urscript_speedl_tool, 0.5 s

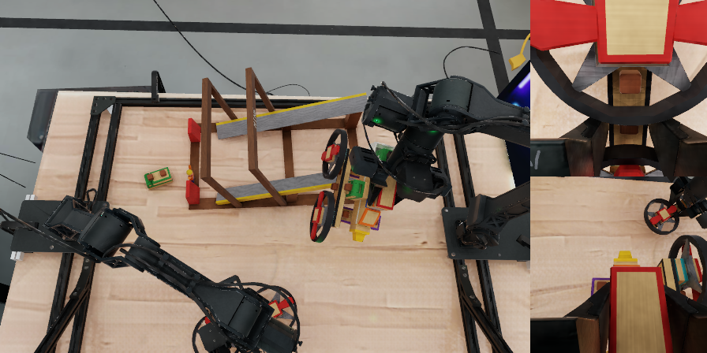R 220 758 278, -29 84 -46, -96 -25 15, 31. L -37 978 76, 0 100 1, -44 -1 90, 31. Camera 1029, 1 92 40, 100 -1 0

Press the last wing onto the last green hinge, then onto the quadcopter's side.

speedl(in_tool([0.000, 0.000, 0.000, 0.00, 0.00, 0.00]), a=5) # right
rq_move(217) # right
speedl(in_tool([0.077, 0.064, -0.063, 0.01, -0.03, -0.22]), a=5) # left
rq_move(216) # left
